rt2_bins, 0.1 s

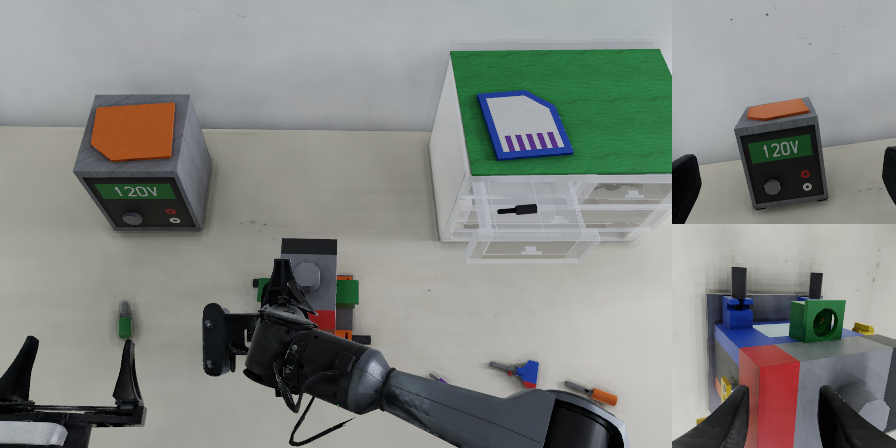R 260 76 174, 46 8 -88, 89 2 46, 36. L 187 297 262, 100 1 6, 1 -99 -12, 99. Camera 4 4 865, 51 0 -86, 1 -100 0

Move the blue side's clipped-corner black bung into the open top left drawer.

0 127 136 119 128 126 127 161 128 128 128 128 128 128 0
